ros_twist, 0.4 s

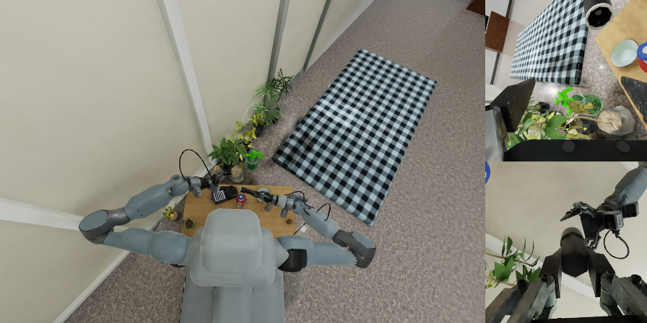R 317 -78 452, 24 97 8, -60 8 79, 26. L 378 45 477, 29 -83 -48, -61 23 -76, 90. Camera -4 -20 1557, 42 -1 -91, 2 -100 2

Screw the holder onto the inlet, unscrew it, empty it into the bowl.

right_twist: {linear: {x: -0.054, y: -0.034, z: -0.087}, angular: {x: -0.54, y: -0.31, z: 0.16}}
right_gripper: {position: 0.000}
left_twist: {linear: {x: -0.068, y: 0.021, z: -0.261}, angular: {x: -0.56, y: 1.10, z: 0.13}}
left_gripper: {position: 0.090}
